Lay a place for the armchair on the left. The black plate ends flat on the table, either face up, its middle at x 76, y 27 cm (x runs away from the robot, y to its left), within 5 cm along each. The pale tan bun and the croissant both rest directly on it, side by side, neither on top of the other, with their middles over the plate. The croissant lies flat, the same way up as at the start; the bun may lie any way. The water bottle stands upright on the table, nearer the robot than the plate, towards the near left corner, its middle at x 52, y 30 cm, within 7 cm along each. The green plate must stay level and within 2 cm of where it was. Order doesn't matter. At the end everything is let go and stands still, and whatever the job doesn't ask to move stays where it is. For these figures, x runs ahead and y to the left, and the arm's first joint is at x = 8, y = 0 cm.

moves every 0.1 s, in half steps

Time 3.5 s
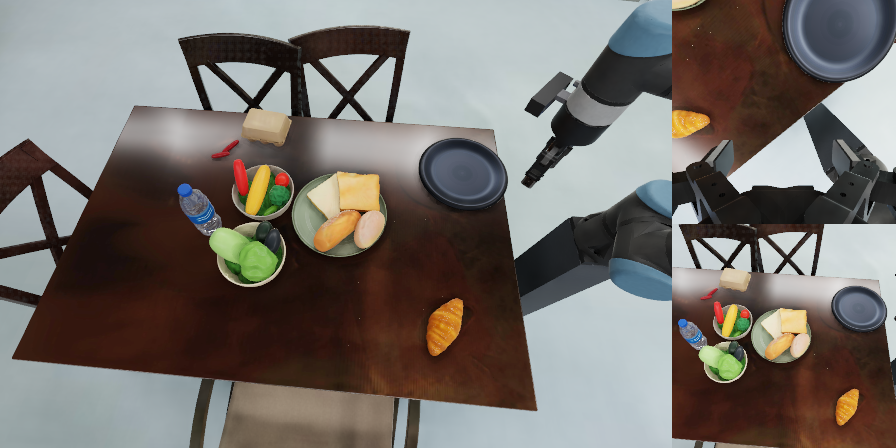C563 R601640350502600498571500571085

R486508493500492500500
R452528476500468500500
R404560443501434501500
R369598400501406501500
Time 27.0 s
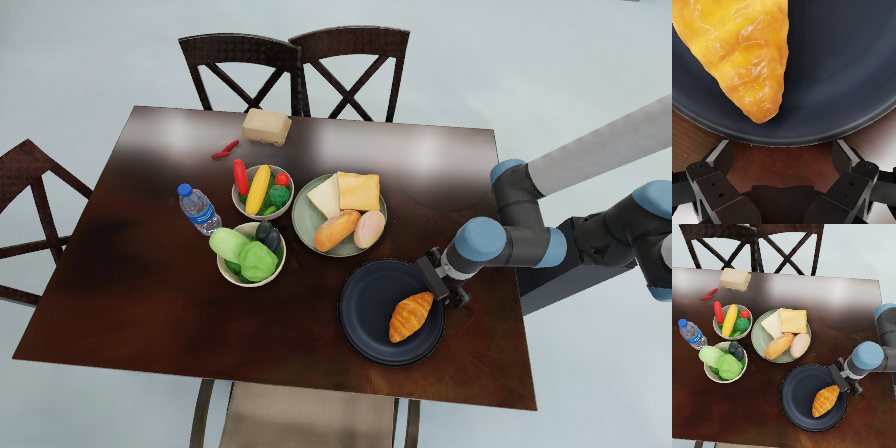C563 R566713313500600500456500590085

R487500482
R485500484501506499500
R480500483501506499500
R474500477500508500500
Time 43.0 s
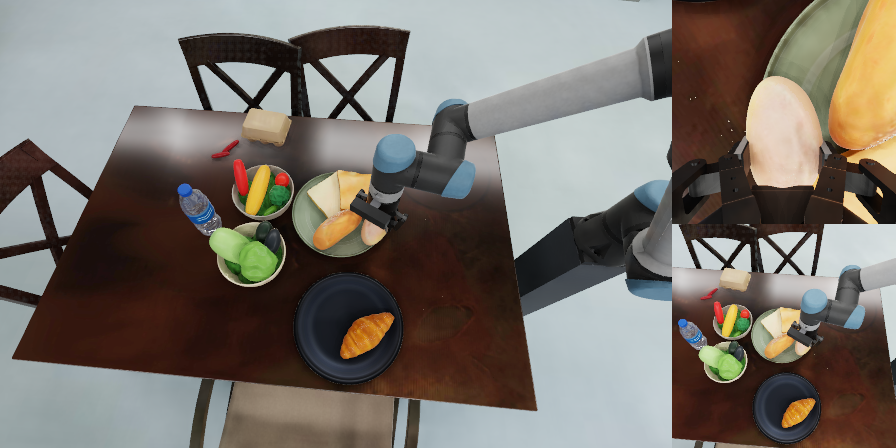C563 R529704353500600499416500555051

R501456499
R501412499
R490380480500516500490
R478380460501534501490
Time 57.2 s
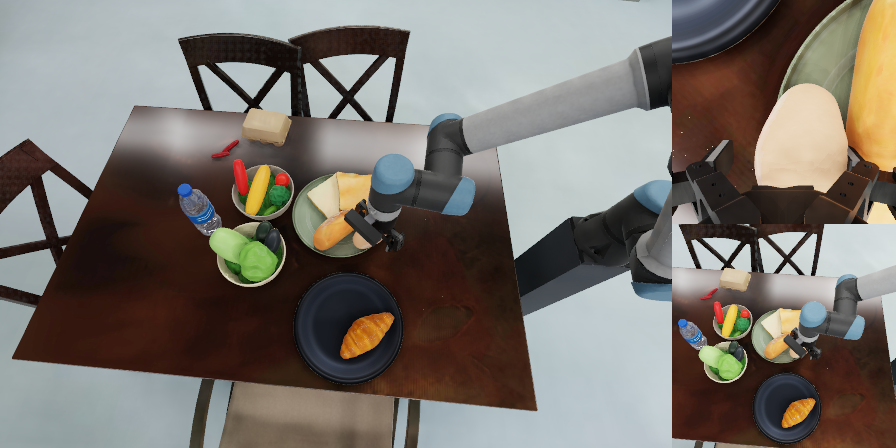C563 R527706343499600500430499571085

hold
hold
hold
hold
R500500500500500500460
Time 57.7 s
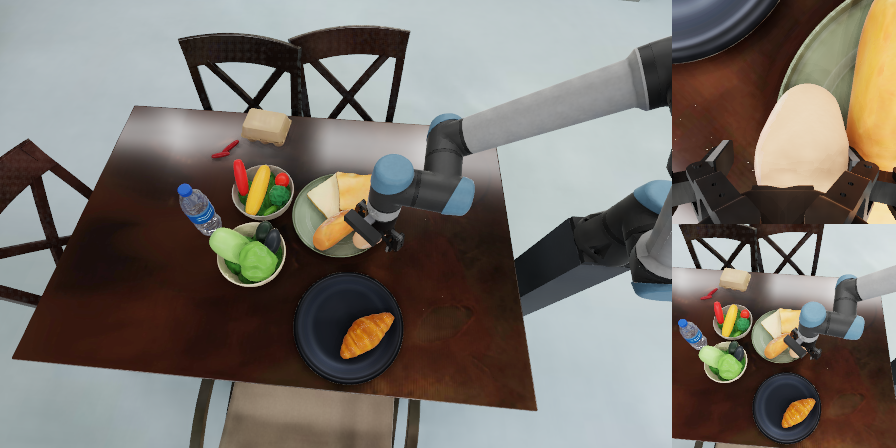C563 R527706343500600500430499571084

R500500500500500500460
R500500500500500500460
R500500500500500500460
R500500500500500500460
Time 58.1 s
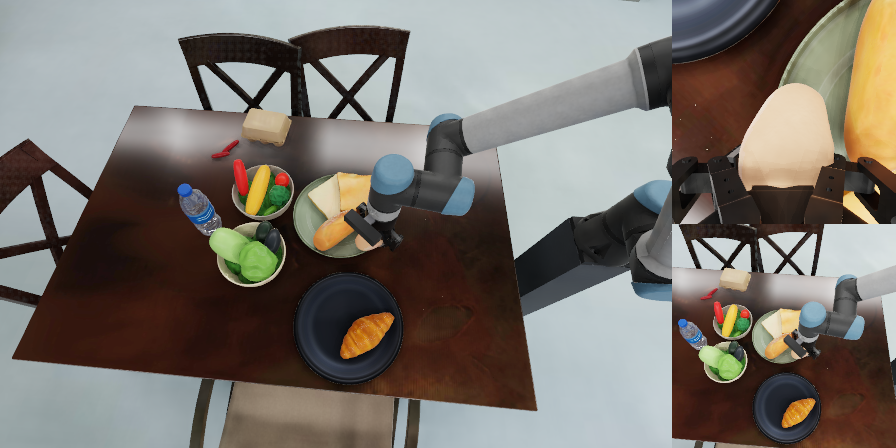C563 R527706343500600500430499571043

R500500500500500500460
R500500500500500500460
R500500500500500500460
R500500500500500500460
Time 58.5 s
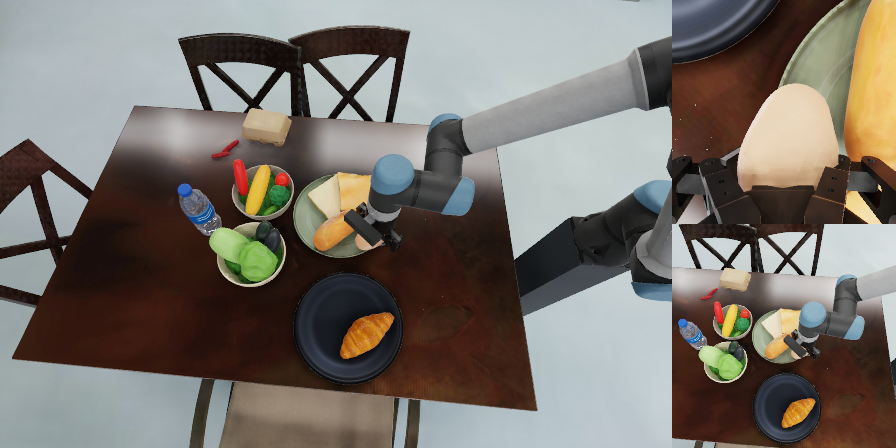C563 R527706343500600500430499571042

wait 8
R500460500
R500420500
R488388481500514500490
R477386462500528500490
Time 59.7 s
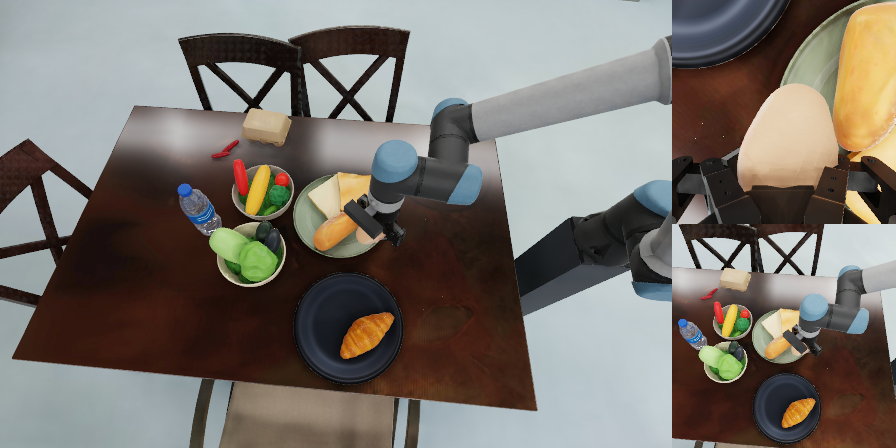C563 R527693342501600500433500575041

R479426468500524503490
R491464487500510503490
R499494501
R497492500
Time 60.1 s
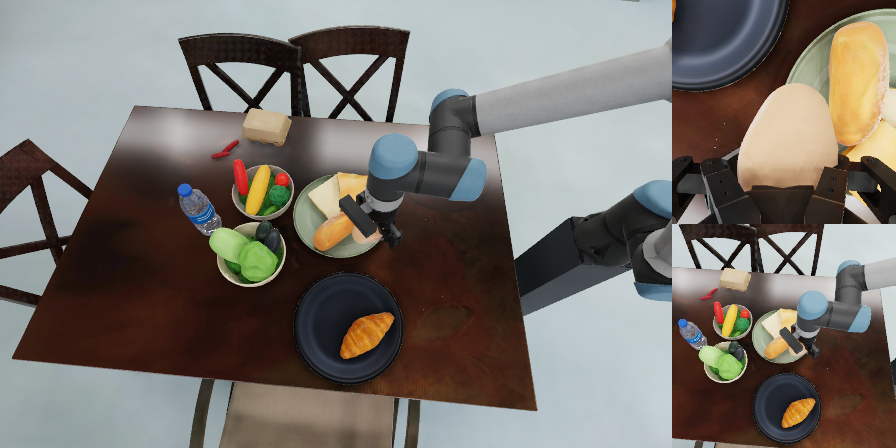C563 R525687339500600500439500579041

R497492500
R497492500
R500496500
hold
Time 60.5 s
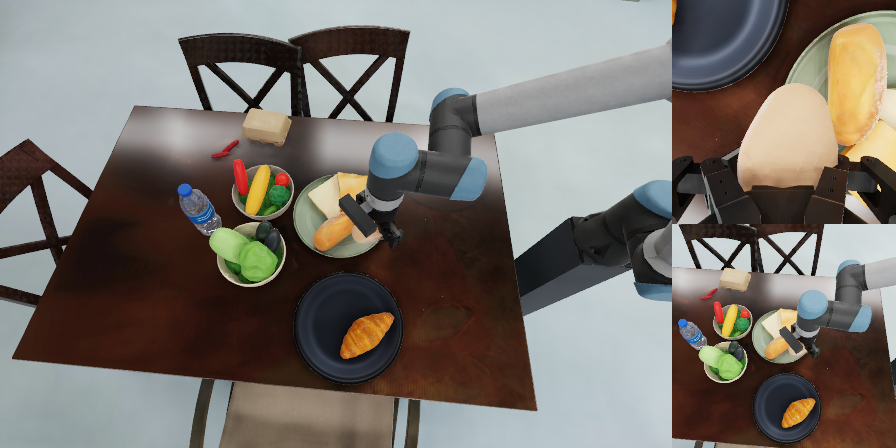C563 R525687339500600500439500579041

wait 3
R483500481
R443508427
R401520358
R384534306
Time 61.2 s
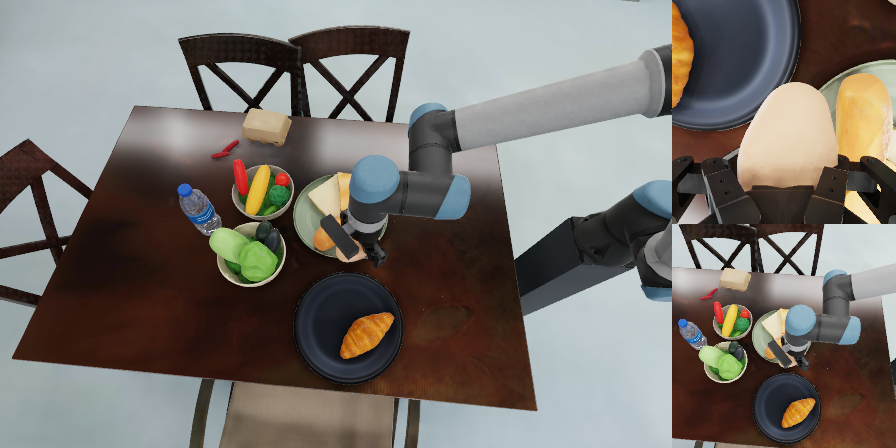C563 R513688322499600500439499579041

R402540301
R441536352
R476524428
R497514481
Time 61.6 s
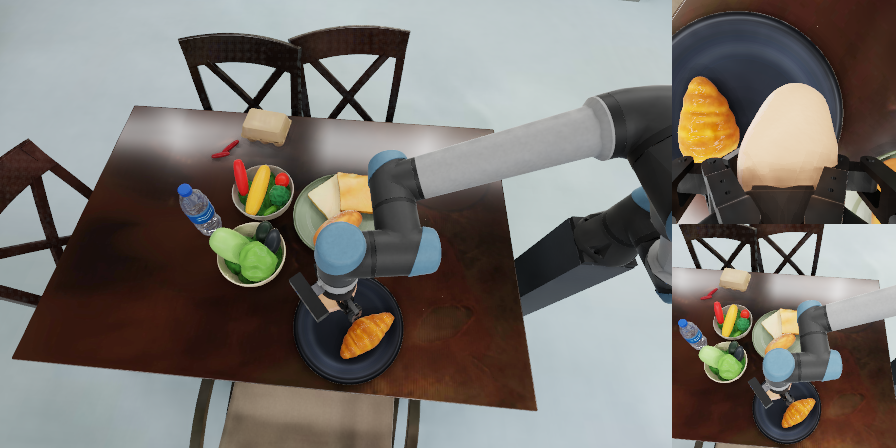C563 R502692299499600500439499579041

R501510499
R503510500
R503510500
R503510500
R500506500
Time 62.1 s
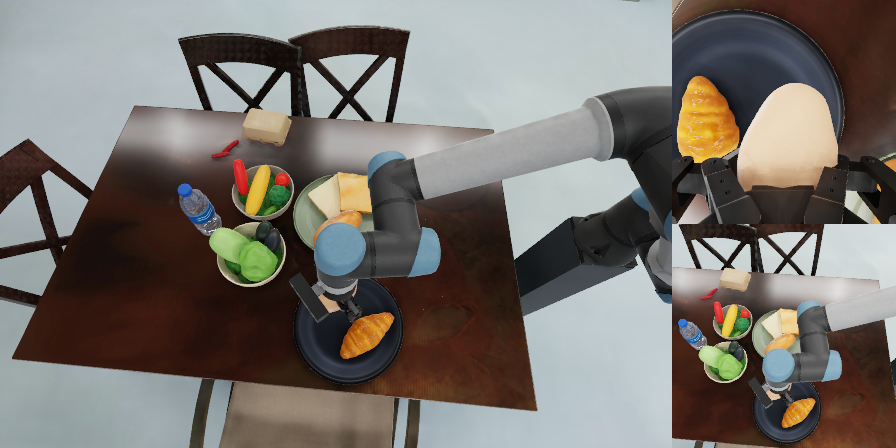C563 R502692299499600500439499579041

R500504500
hold
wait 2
R503512500
R503524500
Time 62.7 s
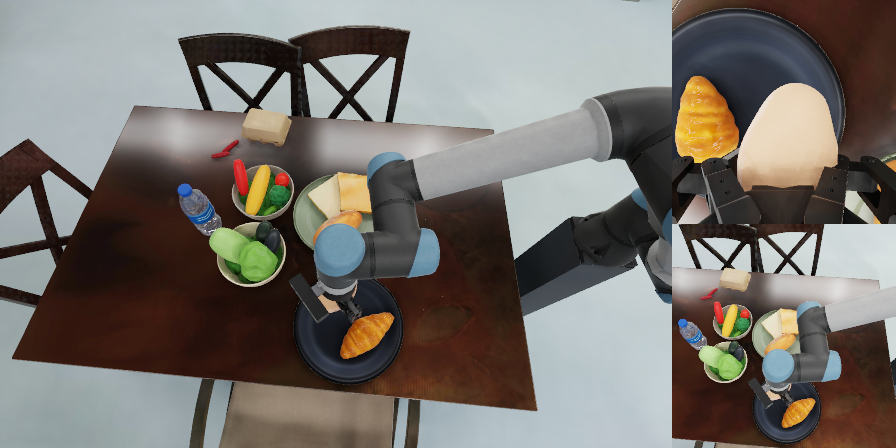C563 R502694299499600500439500579041

R503528500
R500528500
R500530500
R500534500
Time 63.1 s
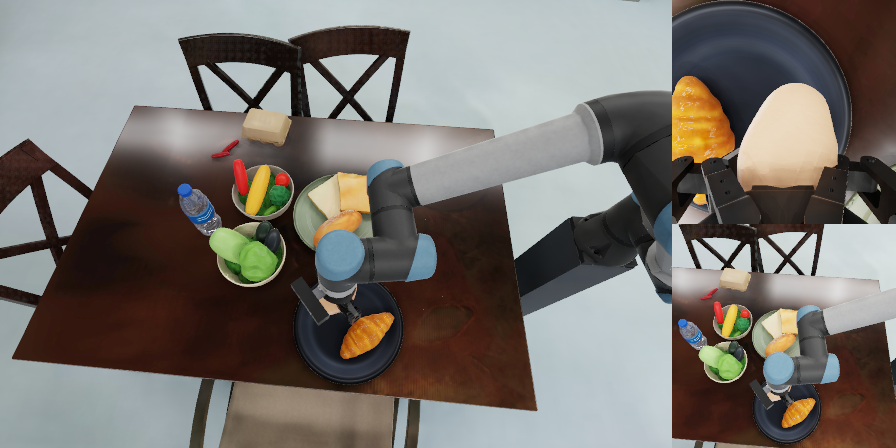C563 R503699299499600500439500579041

R500534500
R500534500
R501534499
R503534500
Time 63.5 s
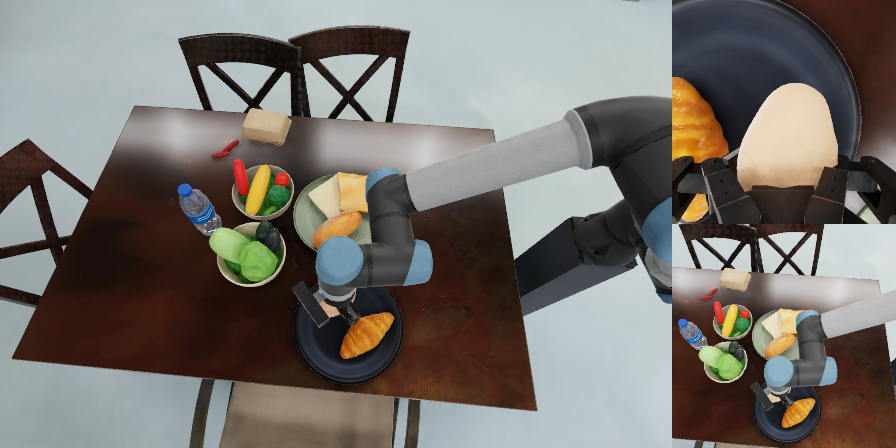C563 R503705299499600500439500579041

R503524500
R500518500
R500514500
R500510500499500499540
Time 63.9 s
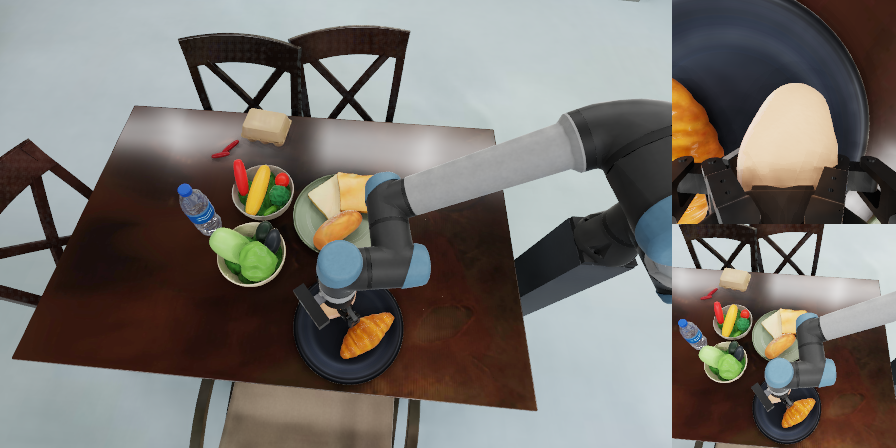C563 R503708299500600500439500579041

R500504500499500499540
R499500501500500500540
R499500501500500500537
R499500501500500500524
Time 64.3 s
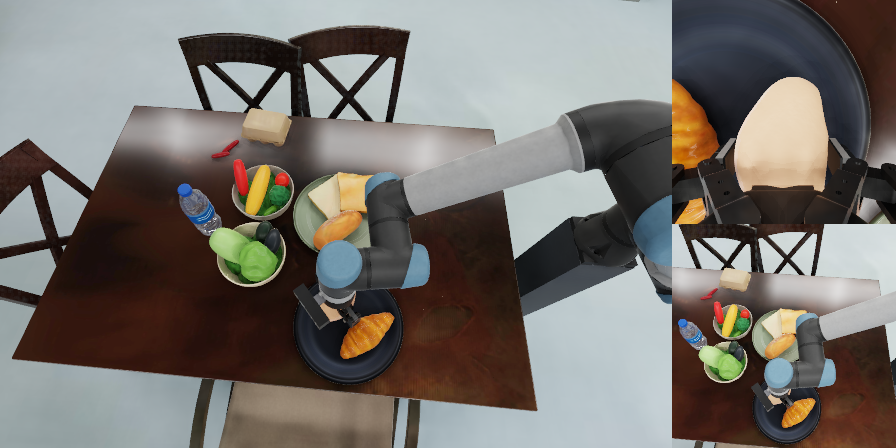C563 R503709299500600500439500579079

R500498500500500500511
hold
hold
hold
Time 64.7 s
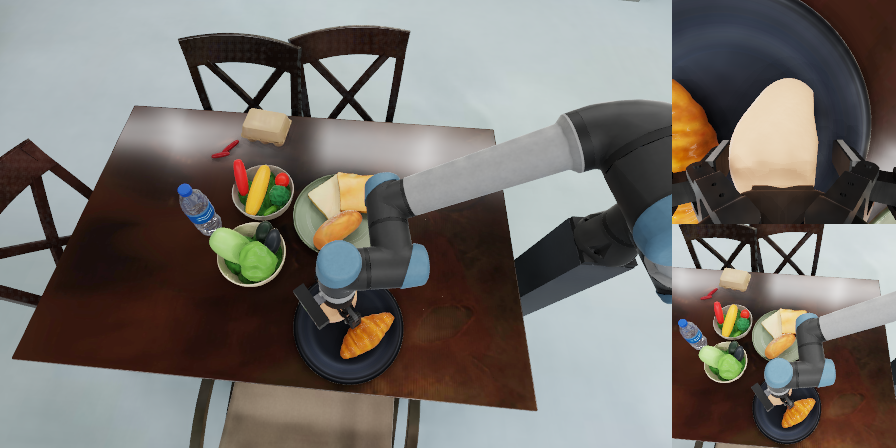C563 R503709299500600500439500579085

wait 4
R500450500
R500402500
R484376512496510514500
R468382521491518526500
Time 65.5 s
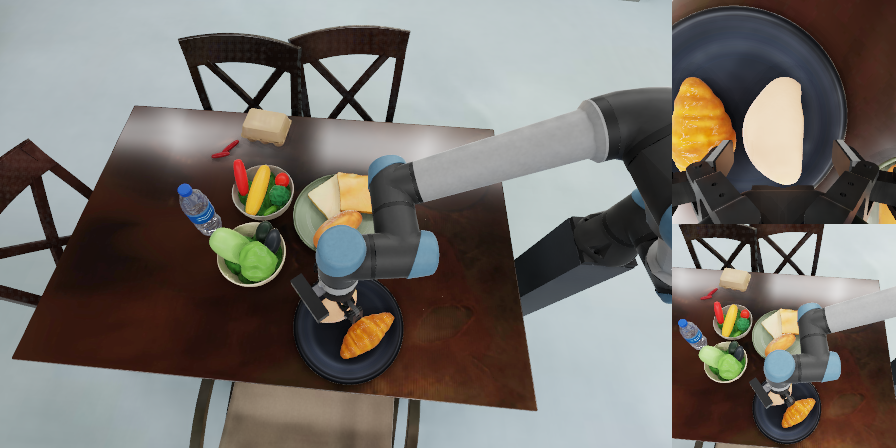C563 R501693300496600499442498581085

R439398543488526538500
R421408556488526538500
R410420567489526536500
R411420565488526535500
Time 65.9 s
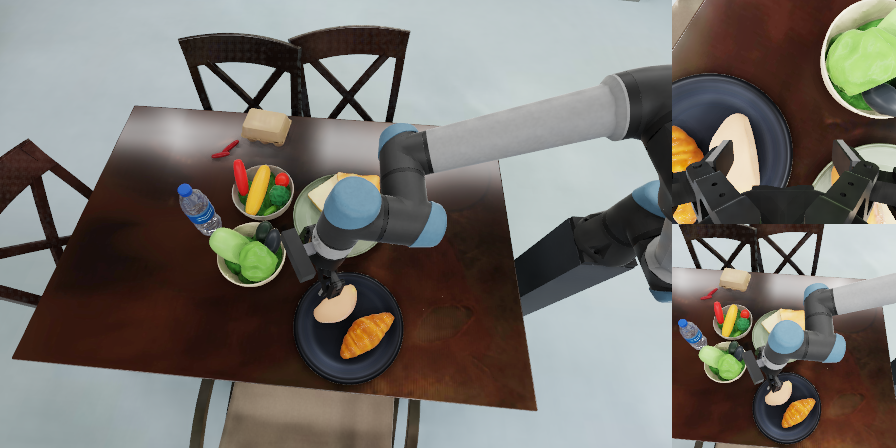C563 R487677310472596494457493590085

R444446542493516522500
R476474518495506510500
R499494501
R499494501
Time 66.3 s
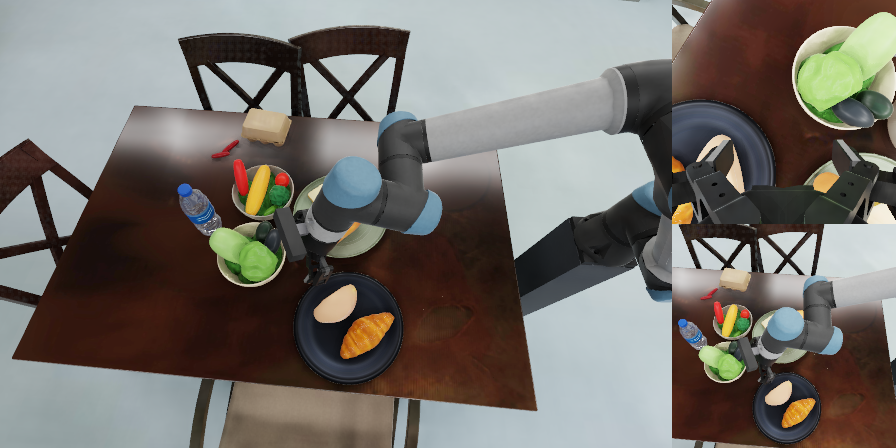C563 R482673313465594493462493592085

R499494501
R499494501
hold
hold
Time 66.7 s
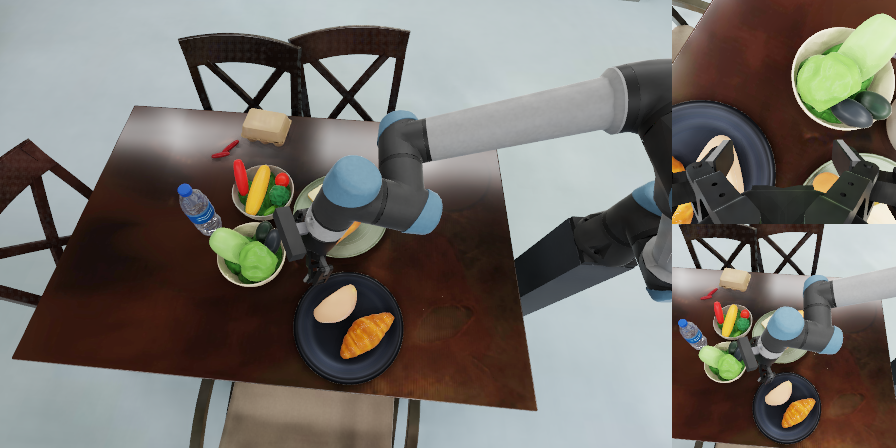C563 R482672314465593493462493592085

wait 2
R481498509500504506500
R430496533496514517500
R370492567492526531500
R322492601486534542500
